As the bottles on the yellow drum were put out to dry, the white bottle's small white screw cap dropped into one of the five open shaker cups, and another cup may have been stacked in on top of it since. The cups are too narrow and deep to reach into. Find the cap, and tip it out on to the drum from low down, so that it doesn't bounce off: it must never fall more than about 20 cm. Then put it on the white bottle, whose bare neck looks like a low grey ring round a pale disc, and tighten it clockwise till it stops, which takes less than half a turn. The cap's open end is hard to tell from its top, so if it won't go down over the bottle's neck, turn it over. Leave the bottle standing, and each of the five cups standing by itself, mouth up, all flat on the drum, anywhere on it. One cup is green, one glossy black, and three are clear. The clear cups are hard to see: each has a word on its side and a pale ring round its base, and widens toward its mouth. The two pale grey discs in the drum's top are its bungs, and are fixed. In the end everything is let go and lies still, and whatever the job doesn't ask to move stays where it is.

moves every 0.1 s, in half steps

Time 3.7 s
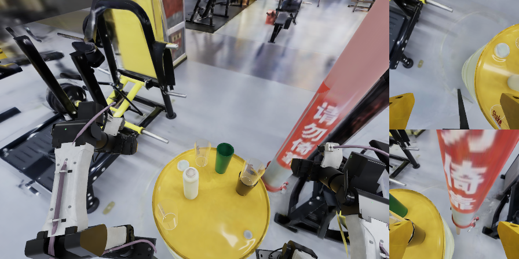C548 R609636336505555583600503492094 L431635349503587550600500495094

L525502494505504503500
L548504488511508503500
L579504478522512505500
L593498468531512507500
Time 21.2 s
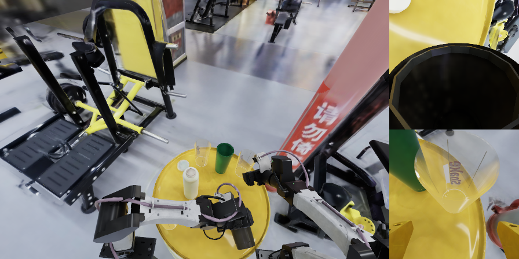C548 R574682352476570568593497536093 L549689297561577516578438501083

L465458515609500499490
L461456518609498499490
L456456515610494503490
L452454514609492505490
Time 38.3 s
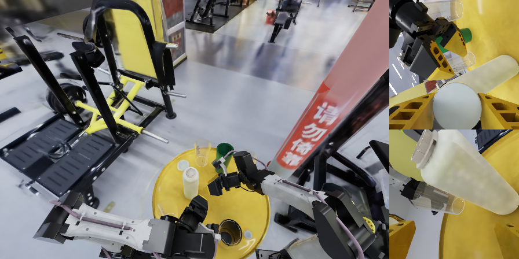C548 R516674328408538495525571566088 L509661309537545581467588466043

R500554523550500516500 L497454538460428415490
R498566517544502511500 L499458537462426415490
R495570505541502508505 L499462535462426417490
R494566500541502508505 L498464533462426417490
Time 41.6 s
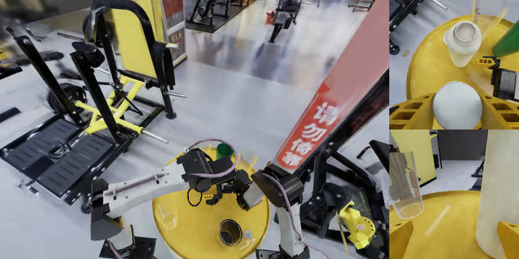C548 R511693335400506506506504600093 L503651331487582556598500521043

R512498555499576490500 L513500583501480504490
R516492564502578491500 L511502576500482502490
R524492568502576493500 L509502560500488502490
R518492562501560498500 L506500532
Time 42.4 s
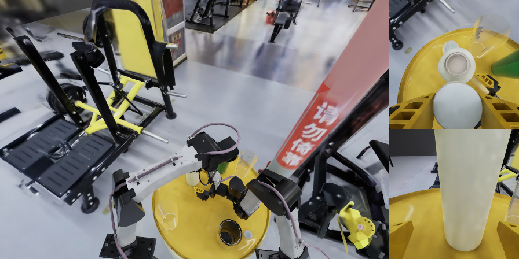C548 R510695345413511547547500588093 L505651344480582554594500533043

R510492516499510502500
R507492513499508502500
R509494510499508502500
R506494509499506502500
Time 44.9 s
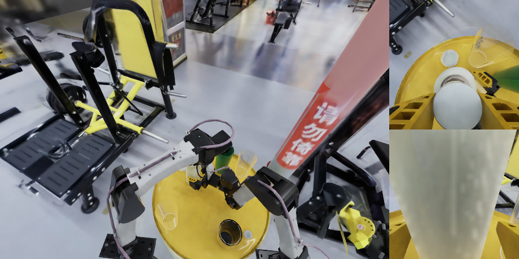C548 R502689355414506551551499586090 L502656353480581556595501532043

R492540500492502494491 L494538500
R494540500492500494493 L493534498
R491538498492500494474 L491524496
R491538498492500494477 L491522490491502498490
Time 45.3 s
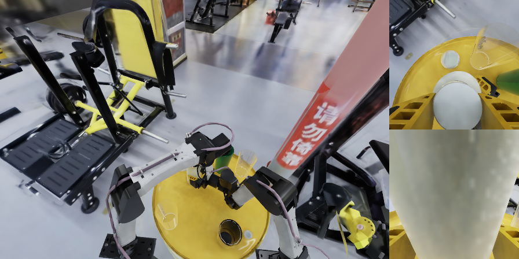C548 R501690355414507550550499586071 L502660354478580556594503533043

R496532499493502496489 L496514491493502496490
R502532500493502496490 L498510490495502495490
R504532499494502493490 L499508488495502495490
R503530497494502493490 L501516487491502496490
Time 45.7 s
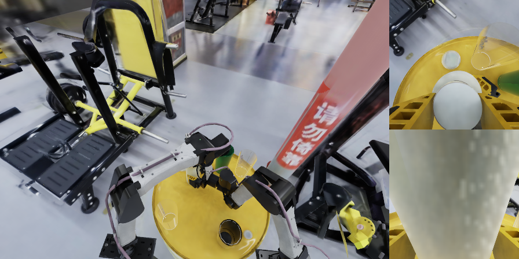C548 R500690356414506550550500586071 L501660355478579556594503533043

R503530497494502493490 L500526485487502497490
R507548494489502490490 L504534484482510501490
R510566491484502486490 L510542481476518504490
R514582488481502482490 L511544479476532504490
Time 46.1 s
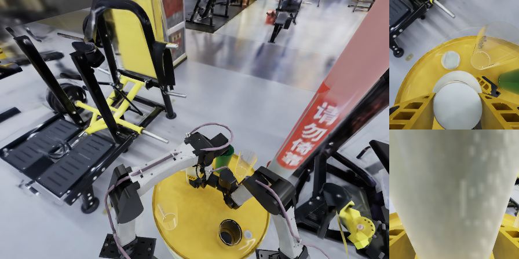C548 R500690356414506551551501586071 L501660355479580557596504529043

R516596483478502479490 L511546477476546504490
R516594481478500479490 L510546473476558504490
R516592481480500478490 L509544471475564506490
R516592481480500478490 L508546467475570506490
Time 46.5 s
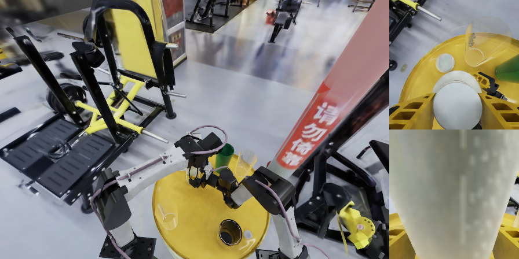C548 R500690356414507551551501586071 L502661356493580560600503507043

R518592481480500478490 L510546465475572508490
R517592479480500478490 L510548465475574508490
R518592481480500478490 L507548463476576510490
R518592481480500478490 L507548463475576508490
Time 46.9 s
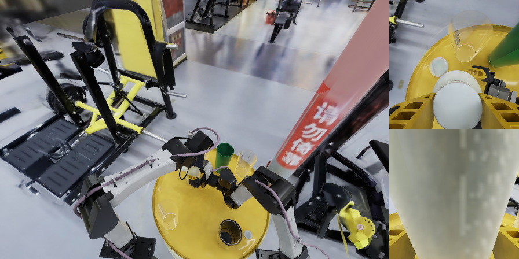C548 R500690356414507551551501586071 L502661356511581558597504476043

R518592481480502478490 L507550463477576508490
R518592481480502478490 L507550461479576507490
R518592481480502478490 L507550461479576507490
R518592481478502479490 L505548462482576509490
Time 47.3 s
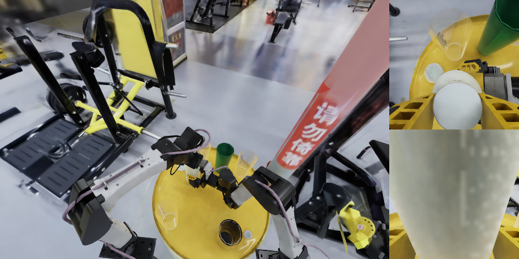C548 R500690356414507550551501586071 L502661356528581551585504447043

R518592481478502479490 L505548464481574507490
R518592481478502479490 L505546464483574506490
R518592481478502479490 L506546466485574506490
R520592481478502479490 L504544466485576506490
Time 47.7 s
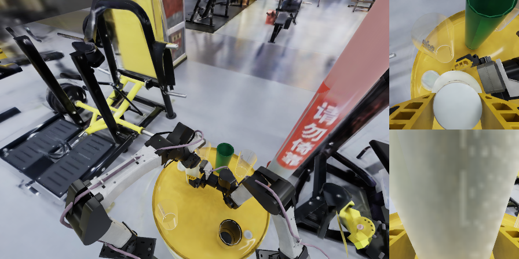C548 R500690356414507551551501586071 L502661356541581541568503427043

R520592481478502479490 L504544466485576508490
R520592482478502479490 L505542470487576507490
R520592482478502479490 L503542472489576507490
R522592482479502481490 L501542473489576507490
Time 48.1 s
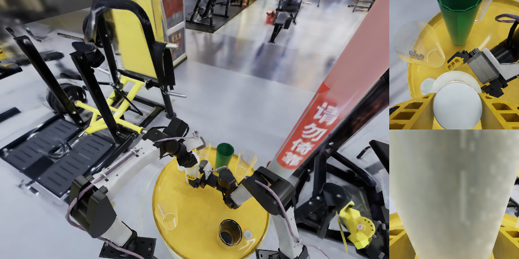C548 R499690356414507550551500586071 L502661355552582524539503408043

R522592482479502481490 L502540475491576506490
R522594482478502479490 L500540477491574506490
R523594484478502479490 L501538479493574506490
R522592482478502479490 L499538482493574506490
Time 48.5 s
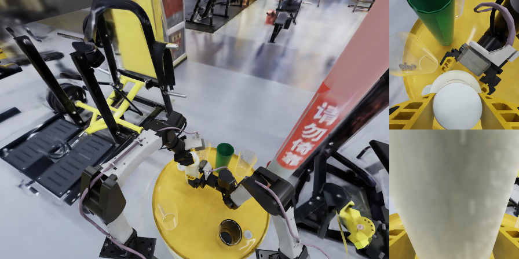C548 R499690356415507552552501585071 L502661355555583507512501401044

R500500500500500500490 L500500500500500500490
R500500500500500500490 L500500500500500500490
R500506498 L495504495497496503490
R502508500
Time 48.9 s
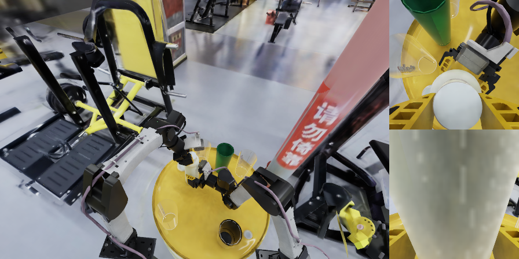C548 R499690356415507552553500585071 L502661355555583506509501400043

R504508501
R504508501 L494514501498488507490
R504508501 L488524503499478511490
R504508501 L484534496497478513490
R504508501 L483542490494480516490
R504508499 L485542489494492516490
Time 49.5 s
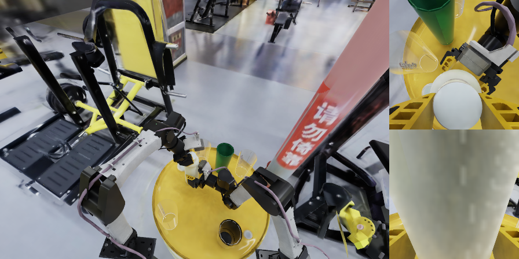C548 R498690356415507552552500585071 L501661355554583510515502401043

R504508499 L487540489493502514490
R504508499 L487540489493512514490
R502506500 L489540490495520514490
R502506500 L490538492497530511490
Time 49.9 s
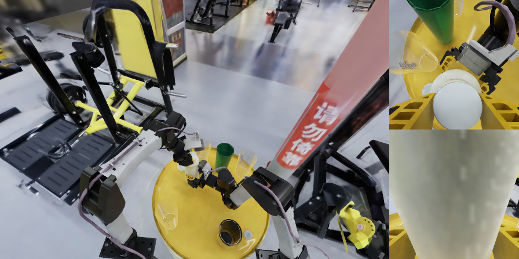C548 R498690356415507552552500585071 L501661355554584509512503401043

R504506499 L490538494497536511490
R504504499 L490536492497540511490
R504506499 L490536492498542509490
R504506499 L500500500500500500490
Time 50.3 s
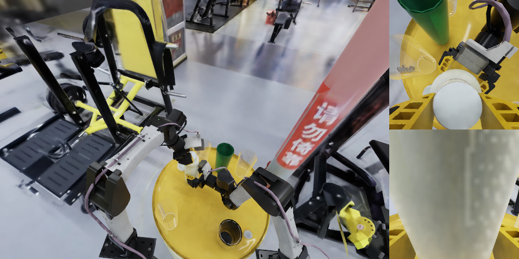C548 R498690356416507554554501584071 L502661356553584503505501400043

R503506497 L500500500500500500490
R503506497 L497504497
R503506497 L497504497
R511520493497494495490 L497502497499500502518
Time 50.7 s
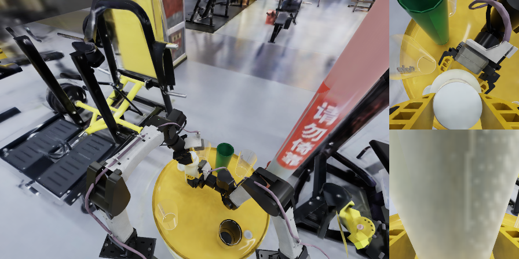C548 R498690356416507554554501584071 L501661356553585503505500400046

R518536491496492491490 L497502497499500502518
R518534491496492493490 L500502498500500500531
R514534490496496493490 L502500500500500498520
R512534491496498493490 L493484498500500498510
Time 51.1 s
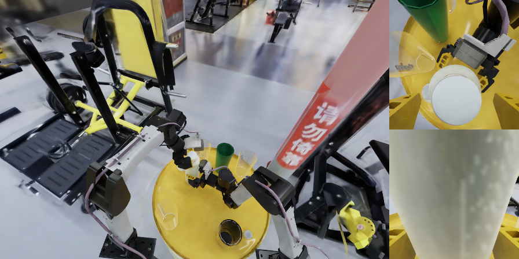C548 R499690356414507551551501586071 L501662355552585502505500400080

R512536491496500491490 L483468498
R512536491496500491524 L471446499
R512536491496500491524 L466424511507500494500
R527522483499500494515 L470426512509502494500
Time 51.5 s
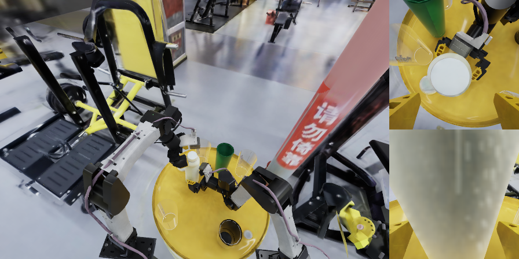C548 R501698354415516550552505585093 L495655354550587501506497400080

R530480482509498502500 L478436510508502492500
R545462474512498505500 L490462509504502493500
R552450468515498509500 L498480509502502493500
R544440468517496510500 L504488507500502494500
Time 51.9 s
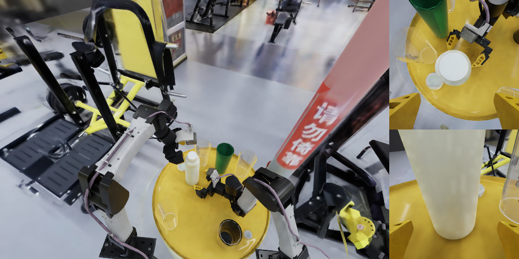C548 R511703350417520552554506584093 L493650354551586503505500400080

R532434473517494510500 L503492505
R514438484517494508500 L504492507
R500438494517494510500 L504494507
R490438501519494510500 L503496505
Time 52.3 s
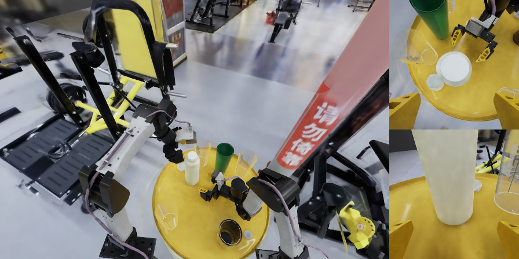C548 R515702347417520552554507584093 L493649355552585502504500400080

R490440501519494510500
R490442502519494510500
R490442502517494510500
R492454502514496507500
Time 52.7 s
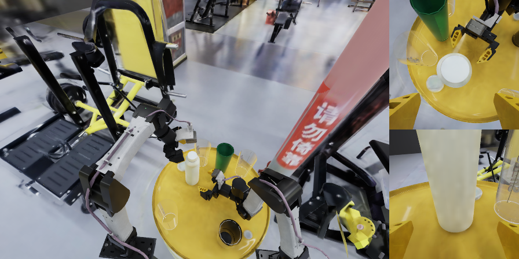C548 R515697347415515551552504585093 L494648355553585502504500400080

R494470501509498504500
R496486501
R498494500
R498496500
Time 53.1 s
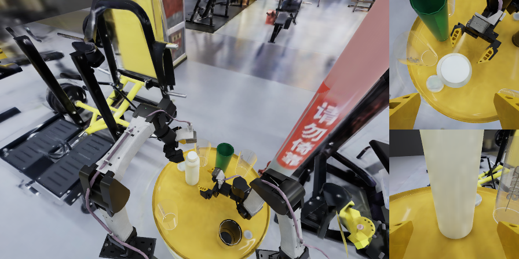C548 R514695347415513551551502586093 L494648355553585502504500400080

hold
R498496500
hold
hold
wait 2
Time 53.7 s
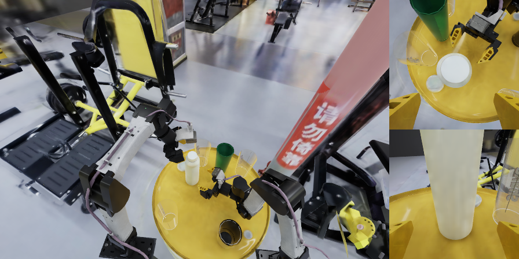C548 R514694347415512551551502586093 L494648355553585502504500400080

hold
hold
hold
hold
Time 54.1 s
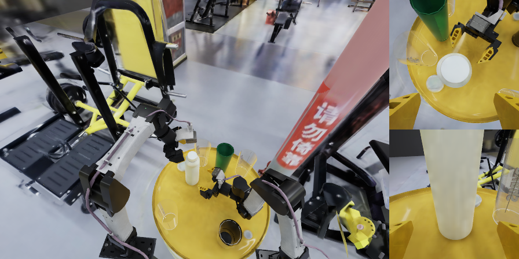C548 R514694347415512551551502586093 L494648355553585502504500400080

hold
hold
hold
hold
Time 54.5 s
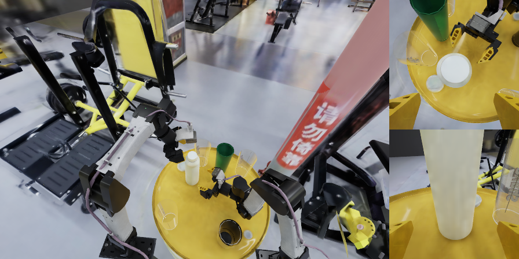C548 R514694347415512551551502586093 L494648355553585502504500400080

done
